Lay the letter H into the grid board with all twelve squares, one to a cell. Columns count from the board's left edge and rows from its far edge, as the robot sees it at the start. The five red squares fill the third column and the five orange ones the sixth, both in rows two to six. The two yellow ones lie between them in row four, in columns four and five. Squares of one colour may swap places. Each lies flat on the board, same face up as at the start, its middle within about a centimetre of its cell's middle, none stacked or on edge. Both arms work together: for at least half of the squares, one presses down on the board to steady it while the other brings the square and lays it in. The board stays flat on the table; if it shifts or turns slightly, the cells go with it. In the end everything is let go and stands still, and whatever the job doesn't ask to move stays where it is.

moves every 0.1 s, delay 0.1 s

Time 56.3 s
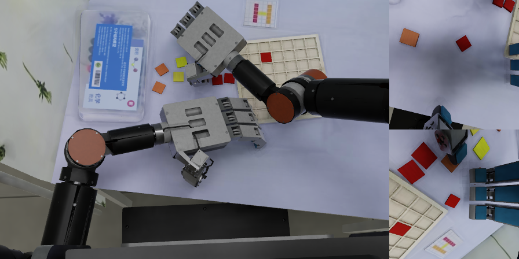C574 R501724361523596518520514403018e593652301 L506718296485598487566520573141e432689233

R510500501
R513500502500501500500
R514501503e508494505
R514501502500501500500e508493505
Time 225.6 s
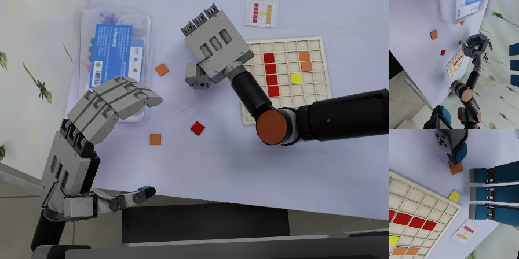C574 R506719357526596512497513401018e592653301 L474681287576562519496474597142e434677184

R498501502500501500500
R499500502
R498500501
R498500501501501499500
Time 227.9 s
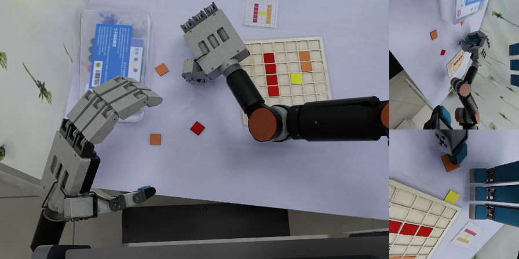C574 R506724361527596511494513401018e589655298 L474681287576562519496474597142e434677184

R506500502500490500500
R506500502501486500500
R508500502501485499500
R508500502501485499500
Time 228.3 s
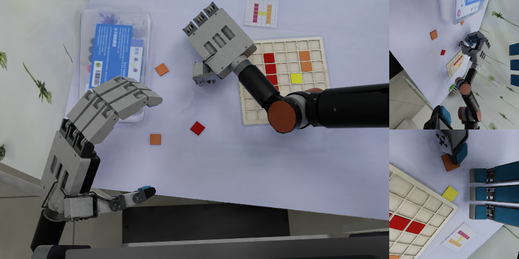C574 R507724361523596515510513401017e595652302 L474681287576562519496474597142e434677184

R508498502501486499500
R508499502501486499500
R507499502501485499500
R508500502501486499500
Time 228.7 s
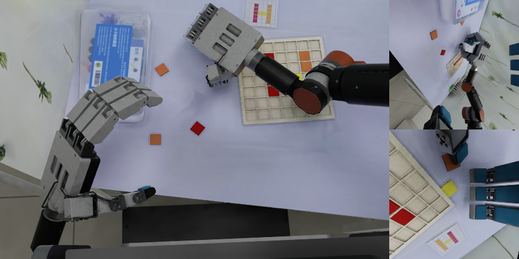C574 R509724360518596520536513408018e601645307 L474681287576562519496474597142e434677184

R508499502502486499500
R508499501501486499500
R509500502501492499500
R509500504
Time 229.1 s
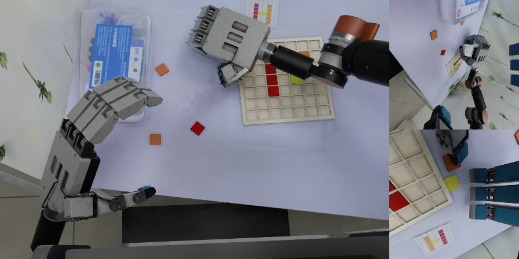C574 R513724361515596525552514416018e601640308 L474681287576562519496474597142e434677184

R505500502
R502500501
hold
R501497500
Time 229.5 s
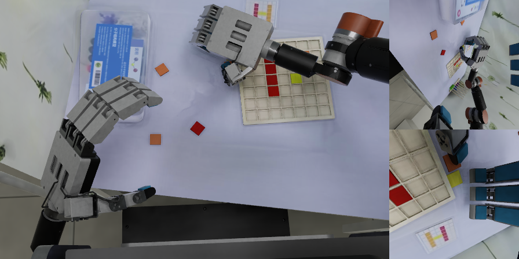C574 R514724361515596525552514416018e602640308 L474681287576562519496474597142e434677184

R500494500
R498490498
R496488495
R495488495
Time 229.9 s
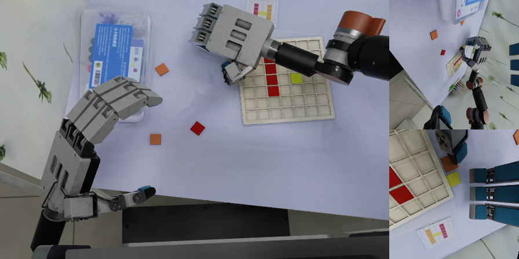C574 R513720360515596525552514416018e604637309 L474681287576562519496474597142e434677184

R496491496
R498496498
hold
hold
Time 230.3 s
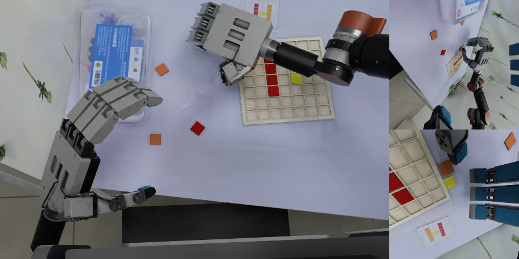C574 R512718359515596525552514416018e604635309 L474681287576562519496474597142e434677184

hold
R496501494500499500500e500501500
R487504478499494499500e498503499
R477506459498488499500e496505499
R469505446499484500500e494507498
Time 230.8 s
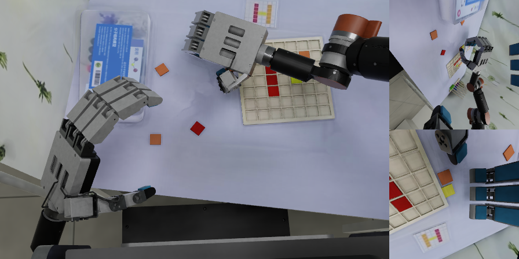C574 R507720349514596525560512421018e604637309 L474681287576562519496474597142e434677184

R467503440499482500500e492508497
R470500441500482501500e492507497
R474497447501484502500e493507497
R480497459501488501500e495506498
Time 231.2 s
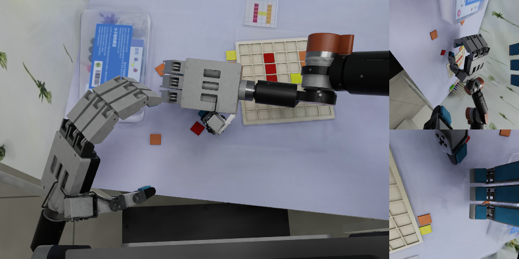C574 R497720326507596528577513438018e601639308 L474681287576562519496474597142e434677184

R488497476501493501500e497504499
R495498491e499501500
hold
hold
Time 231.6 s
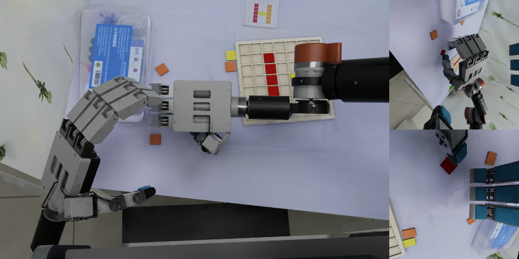C574 R493719317503596529582514445018e600641307 L474681287576562519496474597142e434677184

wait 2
R499505503
R499511505
R499510504
R499507502
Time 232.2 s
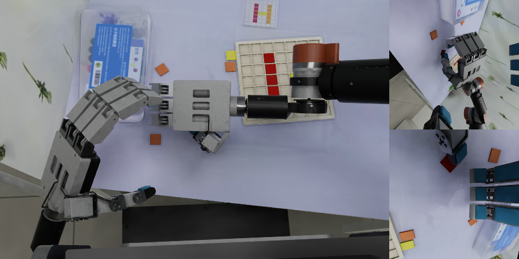C574 R492722318503596529582514445018e598642307 L474681287576562519496474597142e434677184

R500505500
R500503500
hold
R502500502
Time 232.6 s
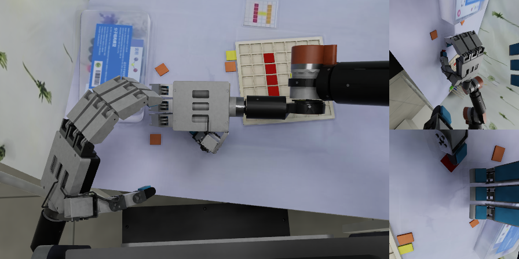C574 R492724318503596529582514445018e597643306 L474681287576562519496474597142e434677184

R504500505
R506501510500502500500
R508500512500503500500
R505500507
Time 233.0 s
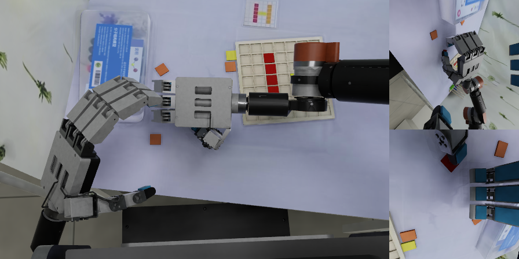C574 R494724321503596529581514444018e598643306 L474681287576562519496474597142e434677184

R505500507500505499500
R507500511500509500500
R508500511500509500500
R506501508499507500500e505501501
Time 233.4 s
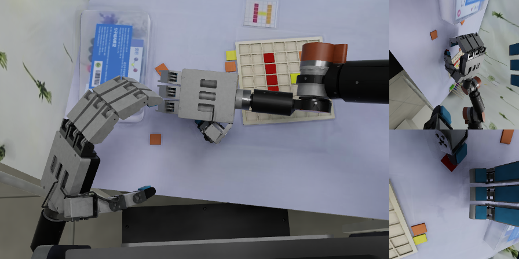C574 R497724326507595529575514435018e602645307 L474681287576562519496474597142e434677184

R506501508499507501500e504500500
R508501510501508499500
R508501510499509500500
R506500508499507501500
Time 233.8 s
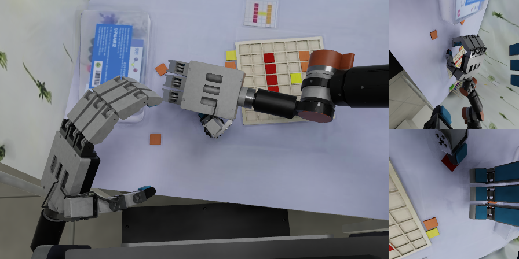C574 R499724331510596528566514426018e605646307 L474681287576562519496474597142e434677184

R506500508500506500500
R508501509499508500500e502500500
R508501510499509500500e501500500
R506500508500506499500
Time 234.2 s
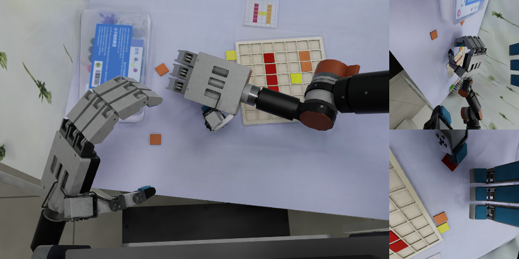C574 R502724334513596526558514420018e607648307 L474681287576562519496474597142e434677184

R506501507500507500500
R508501510500509500500
R508501509499509501500
R506500507499506501500e498498500
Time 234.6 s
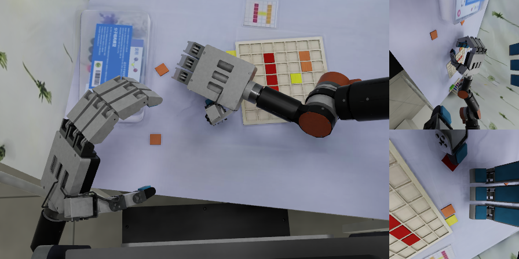C574 R505724339517595525547514413018e609651306 L474681287576562519496474597142e434677184

R507501507499506500500e497496501
R508500511501508499500
R508501509500509500500
R506500507500507500500
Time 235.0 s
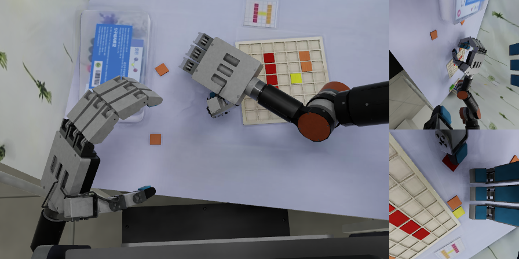C574 R508724344520595522536514408018e609651306 L474681287576562519496474597142e434677184

R506501507499507500500
R508500509499508500500
R508500509500509500500
R506501507500507500500
